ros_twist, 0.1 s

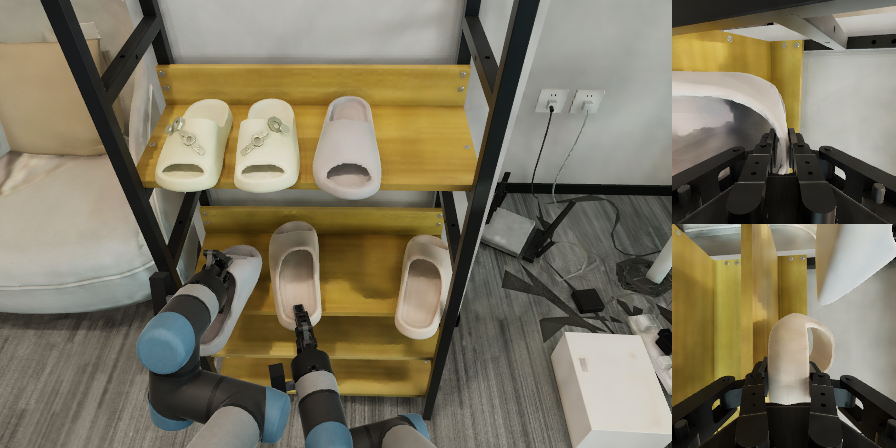R 724 96 520, 96 27 -10, 11 -1 99, 28. L 766 238 629, 88 -6 -46, 47 2 88, 10. Camera 151 -9 1401, 69 3 -72, 4 -100 -1

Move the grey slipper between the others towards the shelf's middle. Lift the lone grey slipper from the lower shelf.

right_twist: {linear: {x: 0.015, y: 0.056, z: -0.007}, angular: {x: -0.02, y: 0.09, z: -0.23}}
right_gripper: {position: 0.000}
left_twist: {linear: {x: -0.039, y: -0.017, z: 0.016}, angular: {x: 0.01, y: 0.01, z: -0.23}}
left_gripper: {position: 0.000}
